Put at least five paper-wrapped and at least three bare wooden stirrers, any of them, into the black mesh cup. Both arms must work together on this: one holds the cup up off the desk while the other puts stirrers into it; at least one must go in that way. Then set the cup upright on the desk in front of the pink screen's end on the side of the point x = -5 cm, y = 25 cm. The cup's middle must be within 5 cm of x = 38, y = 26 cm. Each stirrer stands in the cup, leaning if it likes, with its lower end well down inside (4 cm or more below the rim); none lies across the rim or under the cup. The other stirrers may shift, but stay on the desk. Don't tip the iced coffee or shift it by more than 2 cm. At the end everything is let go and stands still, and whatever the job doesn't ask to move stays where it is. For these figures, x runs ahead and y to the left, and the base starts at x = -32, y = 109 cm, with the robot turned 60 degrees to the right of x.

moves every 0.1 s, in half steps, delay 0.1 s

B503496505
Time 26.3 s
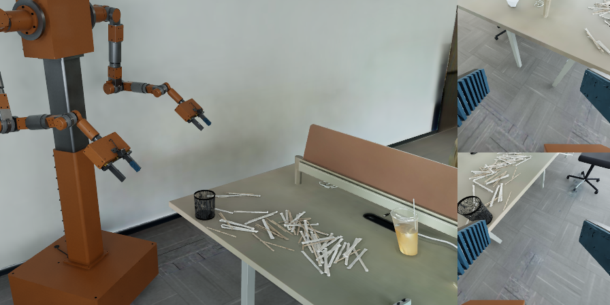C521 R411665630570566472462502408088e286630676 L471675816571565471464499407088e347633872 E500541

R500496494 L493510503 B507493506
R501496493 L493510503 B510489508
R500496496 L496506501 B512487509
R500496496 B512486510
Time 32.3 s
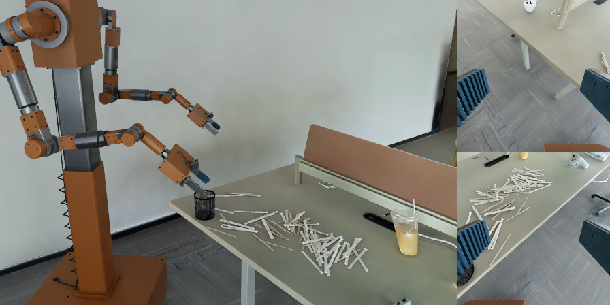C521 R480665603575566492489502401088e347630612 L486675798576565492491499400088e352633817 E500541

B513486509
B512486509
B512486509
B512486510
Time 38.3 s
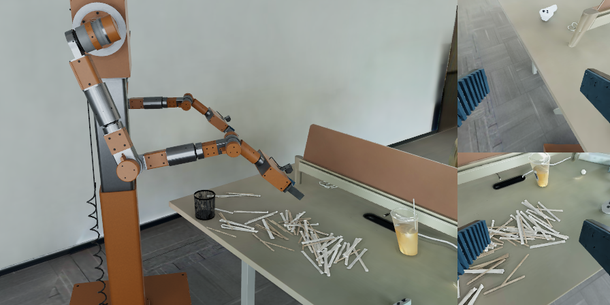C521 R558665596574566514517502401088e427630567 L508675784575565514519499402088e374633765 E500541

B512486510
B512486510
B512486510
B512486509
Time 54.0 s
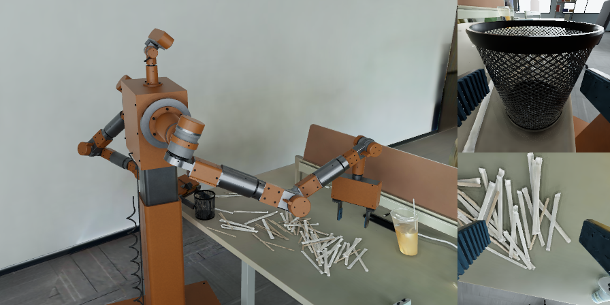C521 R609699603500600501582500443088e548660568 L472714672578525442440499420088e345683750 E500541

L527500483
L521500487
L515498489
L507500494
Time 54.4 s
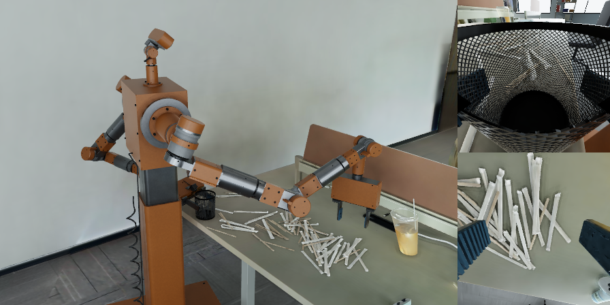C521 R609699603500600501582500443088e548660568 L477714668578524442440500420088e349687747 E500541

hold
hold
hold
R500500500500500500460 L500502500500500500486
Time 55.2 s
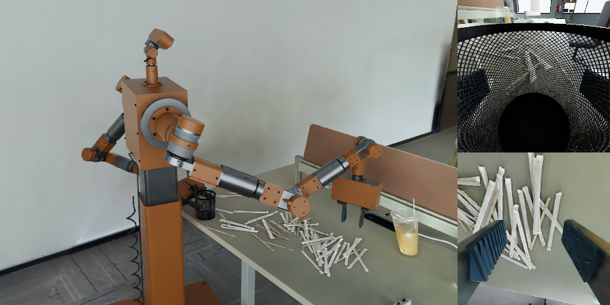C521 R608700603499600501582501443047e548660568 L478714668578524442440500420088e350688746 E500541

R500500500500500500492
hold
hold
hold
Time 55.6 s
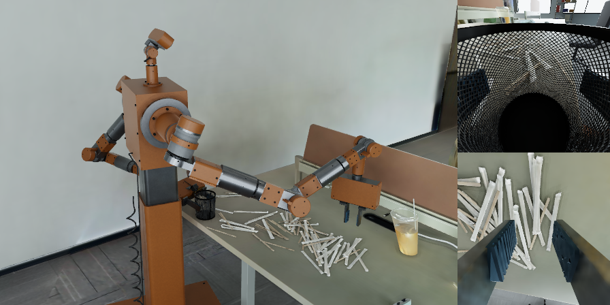C521 R608700603500600501582501443034e548660568 L478714668578524442440500420087e350688746 E500541

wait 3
L500490500
L500478500
L507462503496498505490
L513452505493498508490
L531460513482494518490
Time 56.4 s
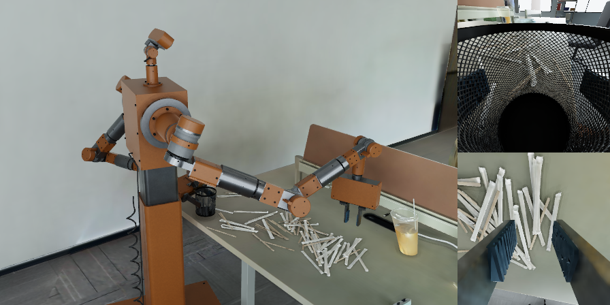C521 R608700603500600501582501443034e548660568 L479709668577526442441497420087e351689745 E500541

L549474522475488531490
R501514503 L555478525475488531490
R505526504e491510516 L555482525473488530490
R506542507499502502500e488512519 L557486525472488532490
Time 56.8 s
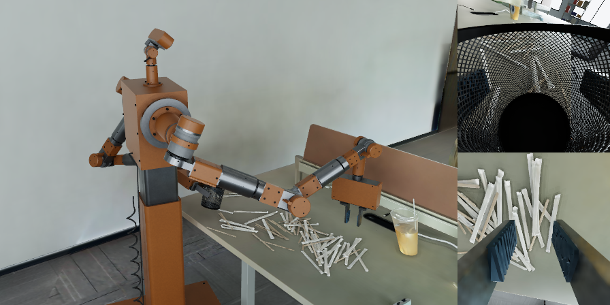C521 R609701603500600501582500443034e548661568 L488704672575533442451469419087e360694743 E500541

R507556516 L557488523472488532490
R507560514 L549488522479490526490
R508556512 L542488519482492523490
R505544509 L533490514484492517490
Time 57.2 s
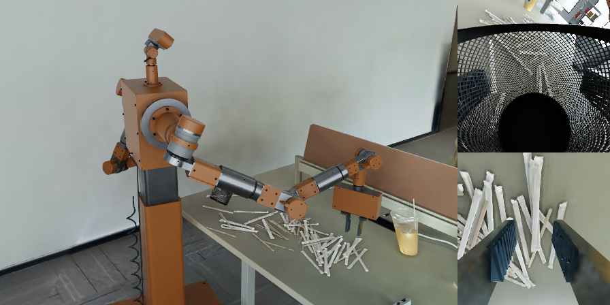C521 R611712606500600501581501442034e546663571 L498702677571539441468444424087e374699742 E500541

R503532508 L524492510489494511490
R501516503 L511498505496498505490
R499504502 L504500502
hold
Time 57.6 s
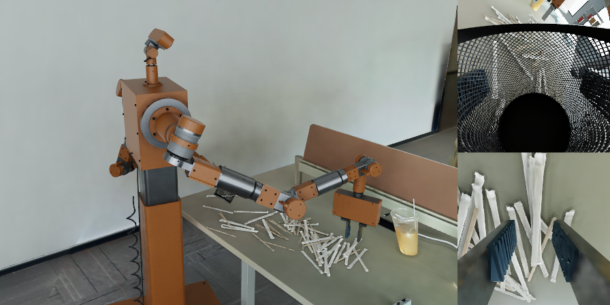C521 R612718607499600501581501442034e545663572 L502701678570541441475437427087e380701742 E500541

hold
R507510509
R514518519
R513526521
R512532518498500499500
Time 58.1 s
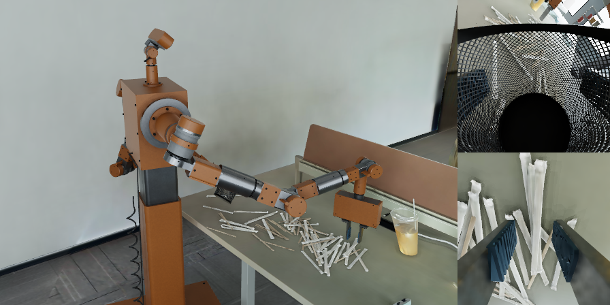C521 R614721609499600501581501442034e545662574 L502701678570541441475437427087e380701742 E500541

R505530509
R498524504
R499512502
hold
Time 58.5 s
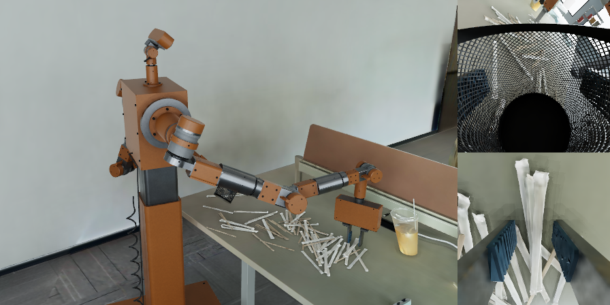C521 R615726611500600500581500442034e546661576 L502701678570541441475437427087e380701742 E500541

hold
hold
R500506500
R500508500
R500508500
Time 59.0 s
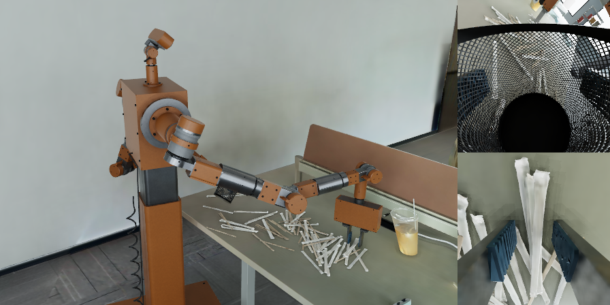C521 R615726611500600500581500442034e546661576 L502701678570541441475437427087e380701742 E500541

R500508500
R500508500
R500508500
R500508500
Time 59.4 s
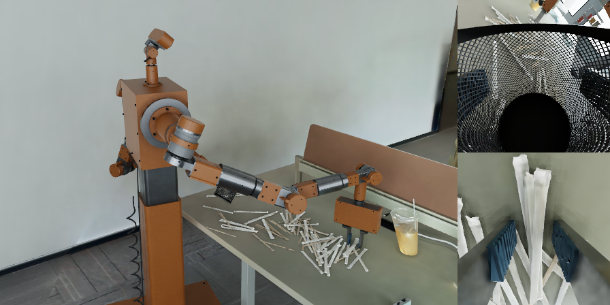C521 R615728611500600500581500442034e545661576 L502701678570541441475437427087e380701742 E500541

R500500500
R500500500
hold
hold
R500502500500500500466
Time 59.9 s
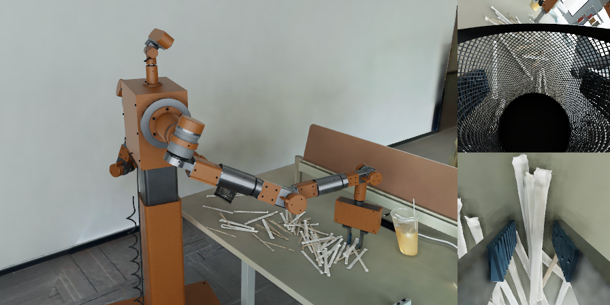C521 R615728611500600500581500442034e545661576 L502701678570541441475437427087e380701742 E500541

R500502500500500500466
R500502500500500500477
R500502500500500500489
R501502498500500500493
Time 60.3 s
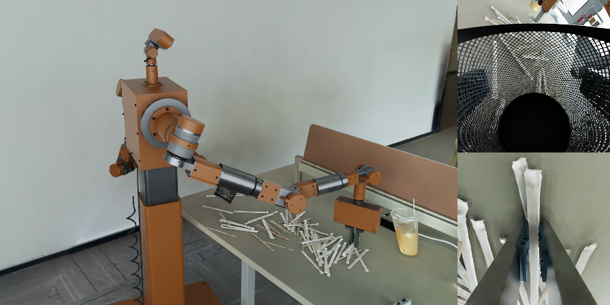C521 R615728612500600501581501442008e545661577 L502701678570541441475437427087e380701742 E500541

R500502500500500500494
R500502500500500500493
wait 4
R500492500
R500482500
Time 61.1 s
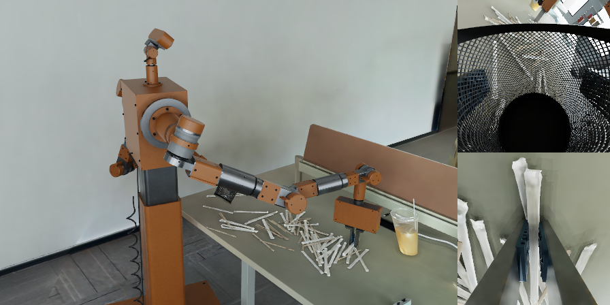C521 R615728612500600501581501442008e545661577 L502701678570541441475437427087e380701742 E500541

R498466499
R500450500
R504454500
R503460499
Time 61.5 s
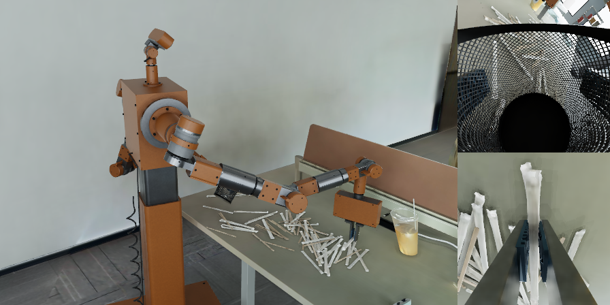C521 R614719612499600500582501442008e546660576 L502701678570541441475437427087e380701742 E500541

R500478500
R502496501
hold
hold
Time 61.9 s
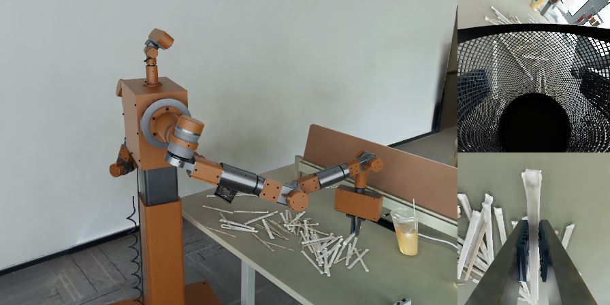C521 R615716612500600500582500442008e547659577 L502701678570541441475437427087e380701742 E500541

R487494512
R473488524503502499493
R457478543504502495493
R441472556504502495493
R426466569507504494493
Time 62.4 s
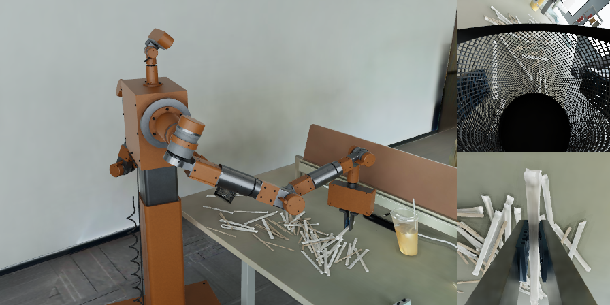C521 R608712617502600502580499440008e543663579 L502701678570541441475437427087e380701742 E500541

R418460579509504493493
R415460582509504495493
R413460581507504494493
R415458582507504492493
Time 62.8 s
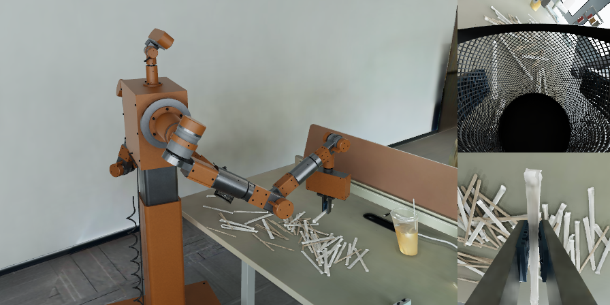C521 R590702634506600508578500437008e534670587 L502701678570541441475437427087e380701742 E500541

R415458582509504493493
R413458581509502495493e447508567
R412456583507502494494e446502569
R413456587509504493493
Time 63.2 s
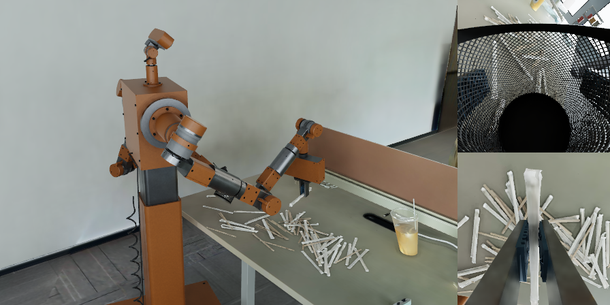C521 R571693651511599513576500434008e523672600 L502701678570541441475437427087e380701742 E500541

R414458584509504493493
R414460584509504493493
R415460586510506491493
R414462588510506491493
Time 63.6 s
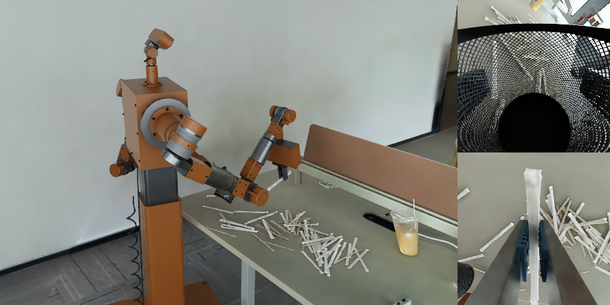C521 R553683669518597519572500431008e512671613 L502701678570541441475437427087e380701742 E500541

R415466591510504491493
R420472595513506488493
R423478598515510484494
R423494577515508484493e450508516
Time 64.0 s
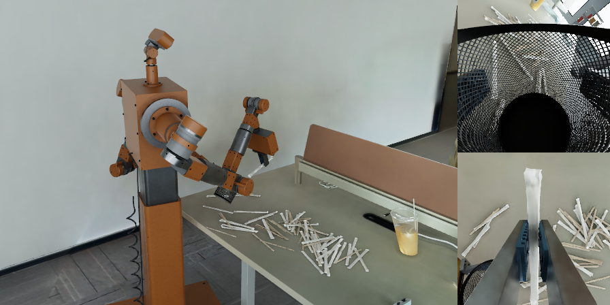C521 R536676689528592526568500426008e498669623 L502701678570541441475437427087e380701742 E500541

R424508555515506484493e462522498
R441530508509504489493
R450546469505500493493
R459546462504500495493
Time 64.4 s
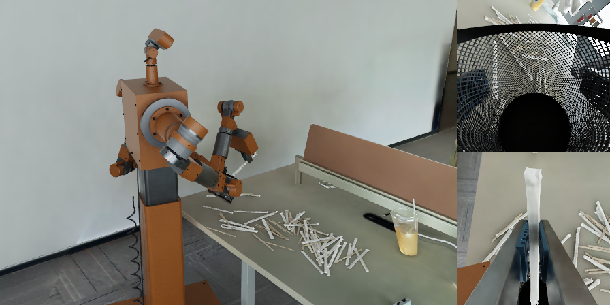C521 R520679697538586534565501424008e489674622 L502701678570541441475437427087e380701742 E500541

R463542463504500495493e496546451
R470536468504500495493e506538455
R476530473502500494494
R482522482
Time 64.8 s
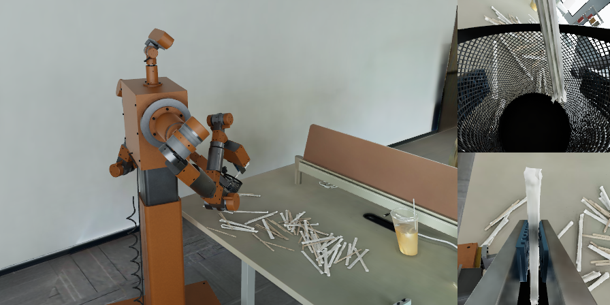C521 R513687690541584536565501424008e486683613 L502701678570541441475437427087e380701742 E500541

R488516487
R494508493
R498504499
hold
